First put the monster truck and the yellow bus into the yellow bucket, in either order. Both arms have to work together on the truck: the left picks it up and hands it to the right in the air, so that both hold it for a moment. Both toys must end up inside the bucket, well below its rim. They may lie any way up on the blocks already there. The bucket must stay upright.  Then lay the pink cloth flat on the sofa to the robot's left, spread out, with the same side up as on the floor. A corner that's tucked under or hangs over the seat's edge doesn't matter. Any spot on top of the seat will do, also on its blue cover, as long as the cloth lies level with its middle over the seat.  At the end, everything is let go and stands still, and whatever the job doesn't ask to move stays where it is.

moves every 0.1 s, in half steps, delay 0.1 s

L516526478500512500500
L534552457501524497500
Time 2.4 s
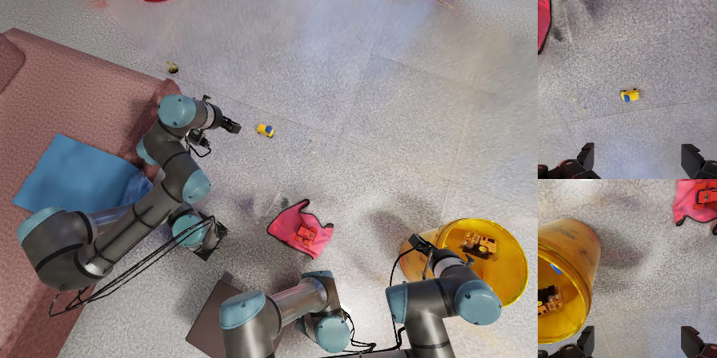C573 R620711263526588541417499555087 L465712367524588541416498555087

L559590424500542496500
L581622397501558493500
L596646377501568493500
L603660365501576493500
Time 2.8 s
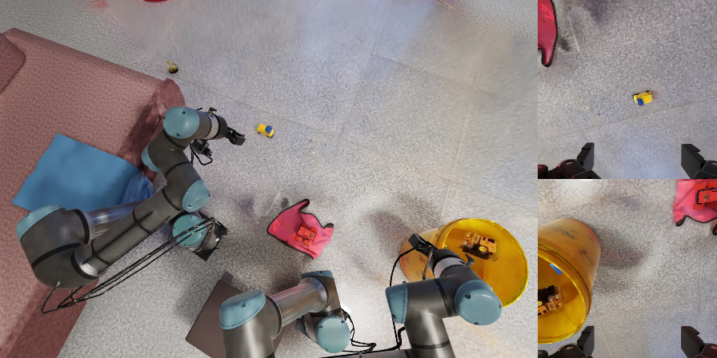C573 R620711263526588541417499555087 L473723358533587536428499569087

L608668358501578493500
L609670355501580493500
L608672353501580493500
L608672353501580493500
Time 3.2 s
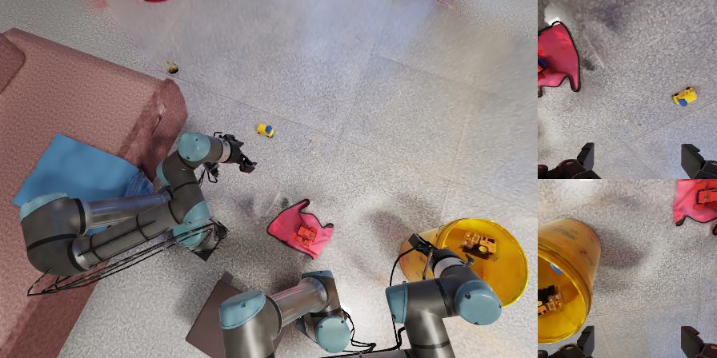C573 R620711263526588541417499555087 L486743341545586523454501589087

L607672351500580491500
L607672351500580491500
L607674351500582491500
L605674350501582493500
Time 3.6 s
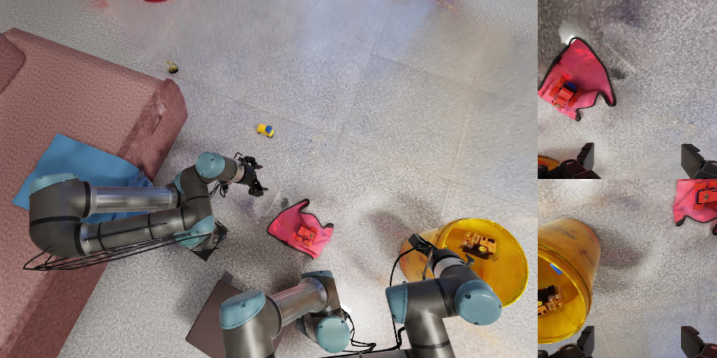C573 R620711263526588541417499555087 L500764324553584506486502599087

L603672351501582493500
L602672350501580493500
L602674354501576493500
L602676359501572493500
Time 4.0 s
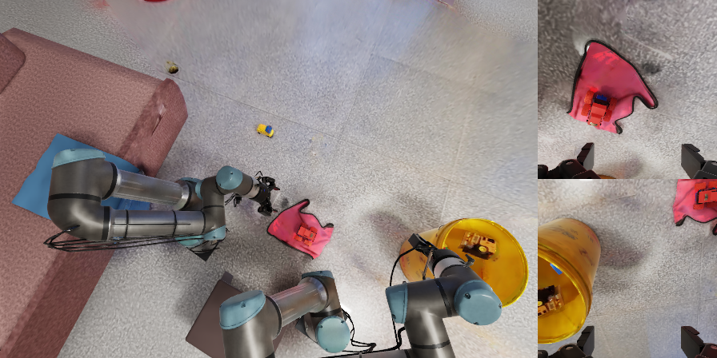C573 R620711263526588541417499555087 L513785306555583488519501598087

L600672380501556493487
L595666401500540496487
L579640427501524497482
L565614448499514498482
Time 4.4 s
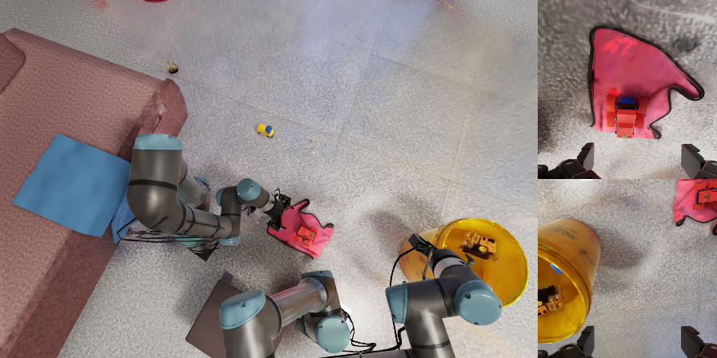C573 R620711263526588541417499555087 L526805293553582476540500591077

L543578466500508500493
L527548482
L515526490
L507512496
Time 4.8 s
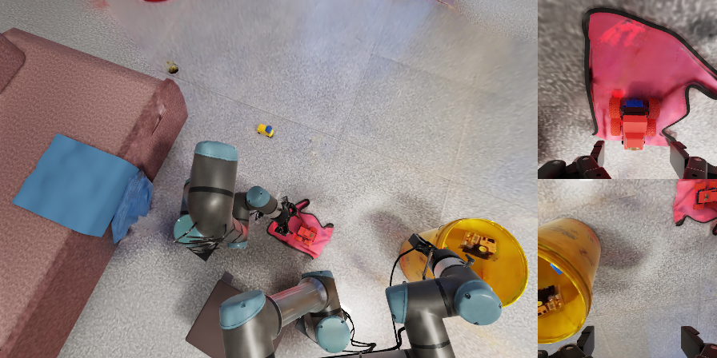C573 R620711263526588541417499555087 L530814289552582475543500590069

L504506498
hold
hold
hold
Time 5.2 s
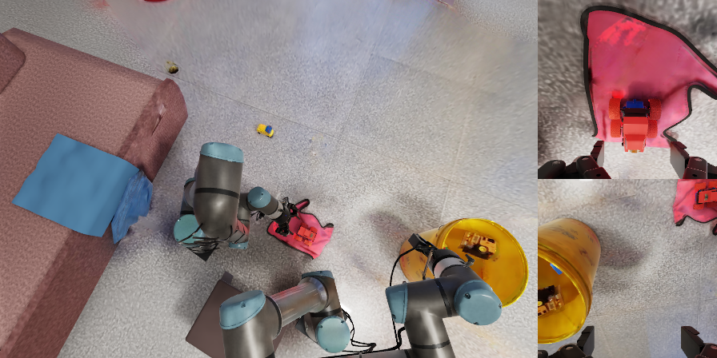C573 R620711263526588541417499555087 L531814289552582475544500590069

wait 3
L515518494
L528538490499502498500
L542556485
L549568481500504500500
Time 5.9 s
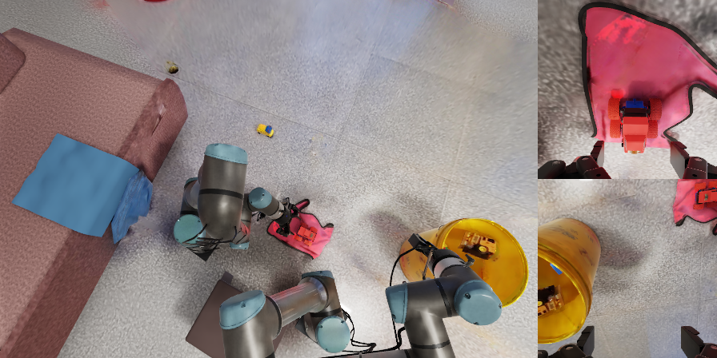C573 R620711263526588541417499555087 L533817288552581474544500590069

L551574480
L550574479
L545570479
L540564481
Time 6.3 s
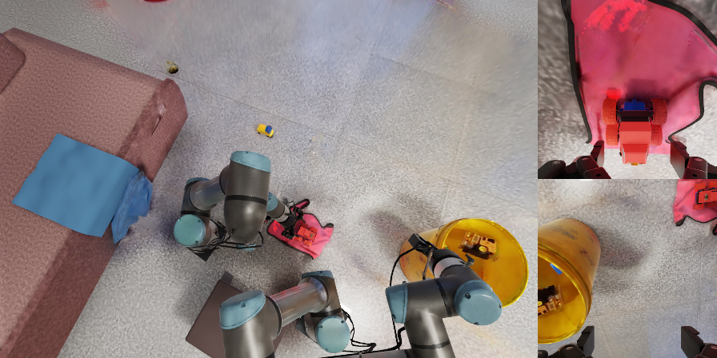C573 R620711263526588541417499555087 L539826285552581474545500589069

L528546485500500500460
L518530491500500500460
L509516495500500500460
L504506498
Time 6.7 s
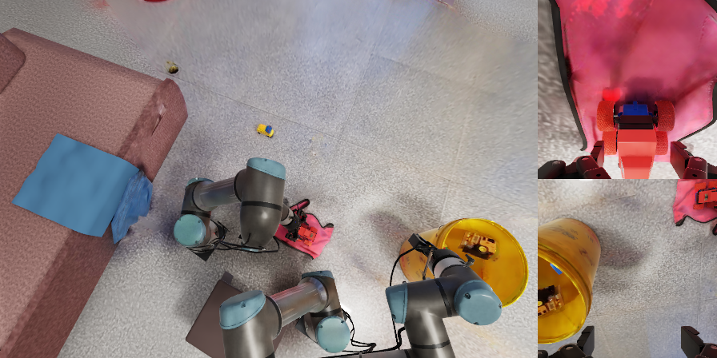C573 R620711263526588541417499555087 L542831284552581474545500589056

L500502500500500500460
L500500500500500500460
L500500500500500500462
L500500500500500500462
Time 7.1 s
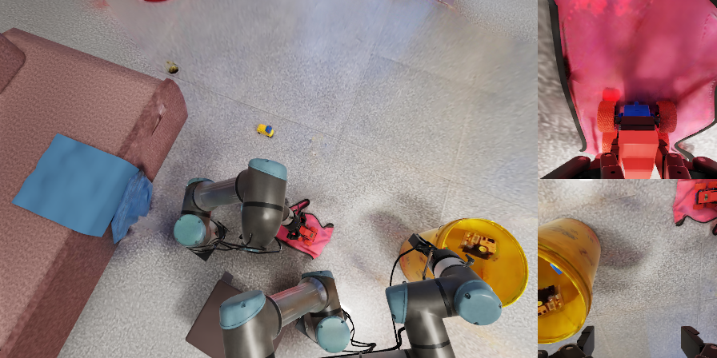C573 R620711263526588541417499555087 L543831284552581474545500589037

R489500513502484499500 L500464500500500500462
R477500525503468501500 L498428501
R456500546504442500495 L502370504
R440500563507420501495 L505326504
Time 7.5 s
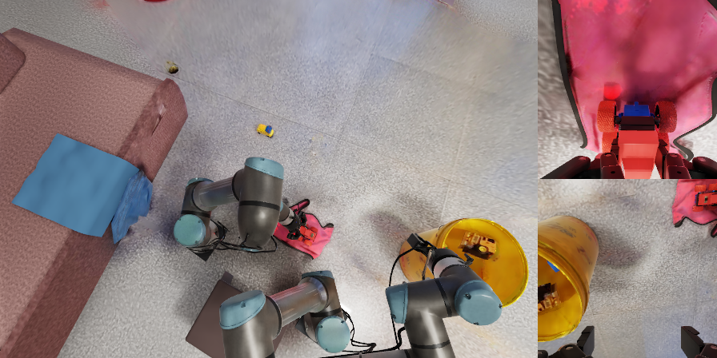C573 R618711265523587543413499549087 L543826284552582474545500589037

R428500574507406501491 L518296518
R421500582510396502491 L528280528500504500490
R417500584510390502490 L545274542499506498490
R416500585510388502493 L555272553499508498490
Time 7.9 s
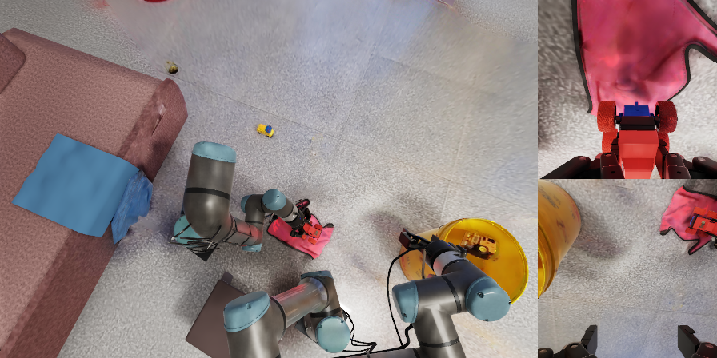C573 R609711274503586551401497511081 L546802286551582473546500589037

R414500586510388502491 L563270560499508498490
R414500586510388502494 L567270564500510500490
R414500586510388502491 L570268565500510500490
R416500585510386502493 L571268567500510500490
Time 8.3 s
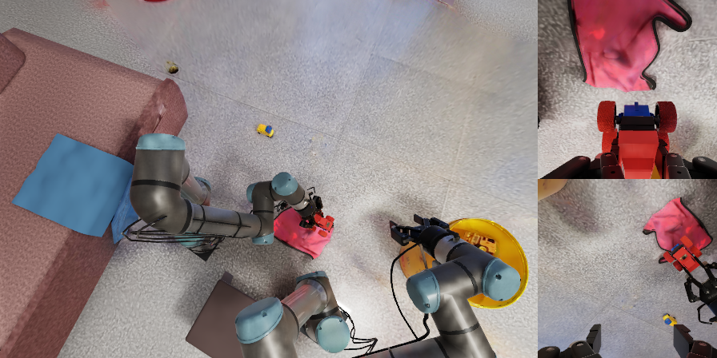C573 R599711284478584550407497464074 L554776293550581471549500587037

R421500577510394502493 L571268567500510500490
R427500572510402502494 L571270567499510498490
R440500558508422503495 L567284564499508498490
R453500545505438502500 L563298560499508498490
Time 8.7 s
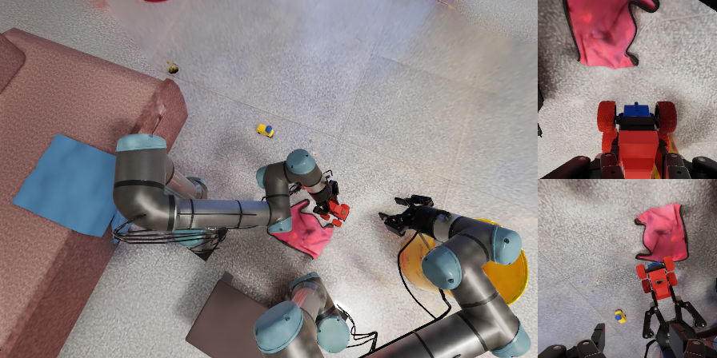C573 R590711293458582539430499428068 L564749300549581469553500585037

R468500530503460501500 L550336548500506500490
R482500518503476501500 L540370538
R489500510502486499500 L525414525
R496500505502494499500 L516446517
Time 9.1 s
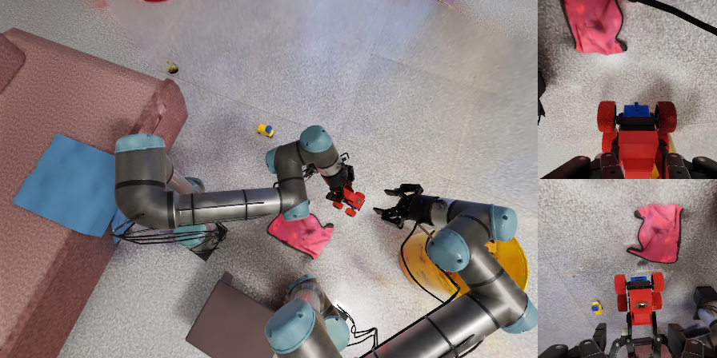C573 R586711297452581533443499418066 L570730306549581468555500583037

L507472510
L503486505
L501492502
L499496503
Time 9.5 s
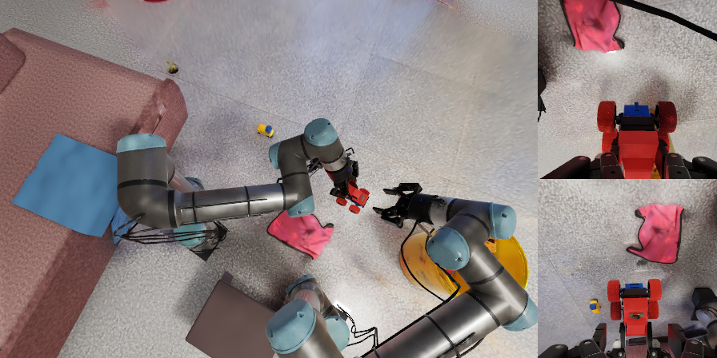C573 R586711297452581533444500417066 L571727307548582468555500583037

hold
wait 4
R488518506
R475534513498498501500
R465550519
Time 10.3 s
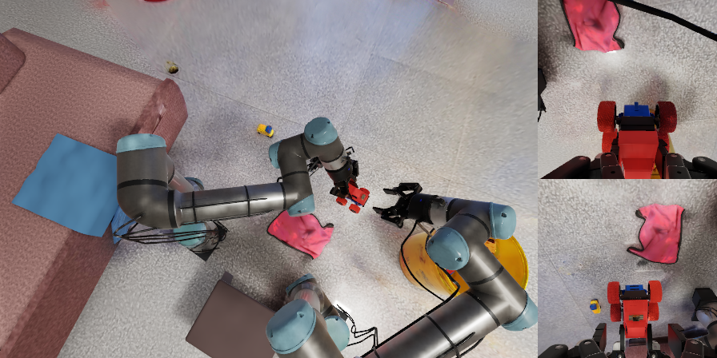C573 R586712297452582533444500417066 L571726307548581468555500583037

R457560522
R456566523
R457566525
R460560523
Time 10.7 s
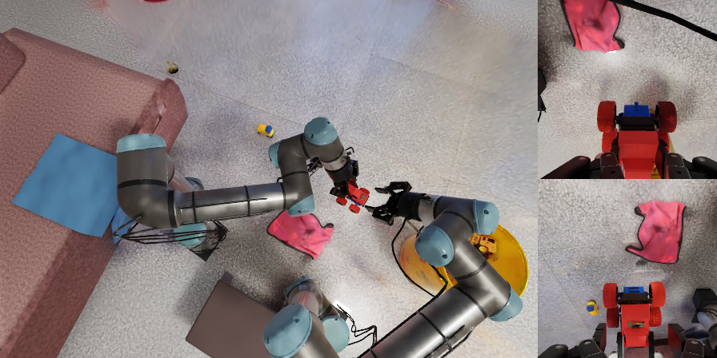C573 R581720300452582532444499417066 L571726307548581468555500583037

R465554520
R476538515500500500460
R484524508500500500460
R491512505500500500460
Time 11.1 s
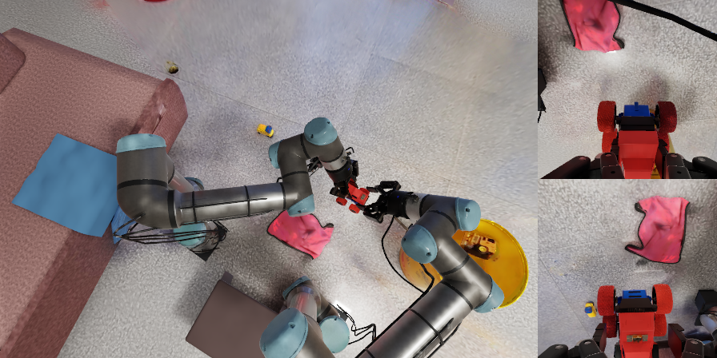C573 R577726302452582532445499417066 L571726307548581468555500583037

R496504502
R497502499501500502460
R497500499501500502460
R497500499501500502462
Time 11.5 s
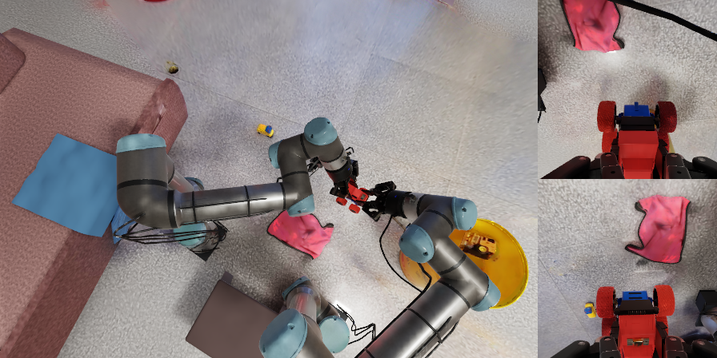C573 R577726303452582532444499417038 L571726307548581468555500583037

R497500499500500500462
R497500499500500500462
hold
L502500499499502498525
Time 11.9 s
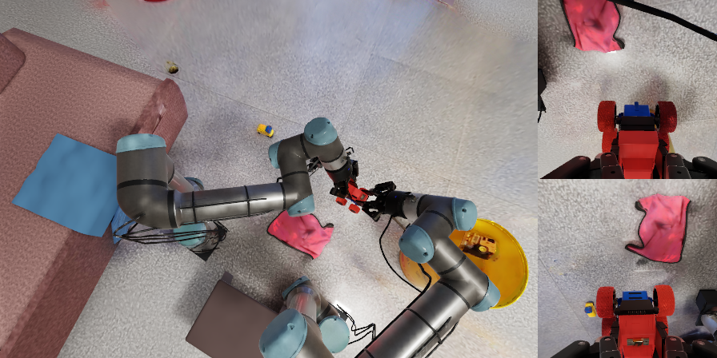C573 R577726303452581532444500417038 L570726307548582468555500583037

L502498499499502498525
L500498500499502498525
L500498500500500500525
L483472511500500500522
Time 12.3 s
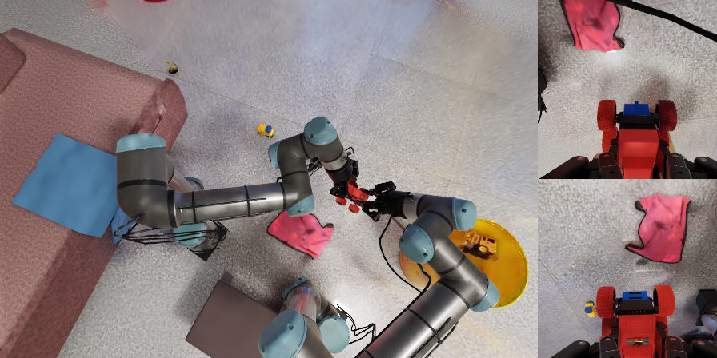C573 R577726302452581532444500417038 L571726307549581467556500583056

L466446525500500500506
R531498482498498496490 L439442552
R562498463495498491490 L416448578500498500500
R612500437492498484490 L400496606
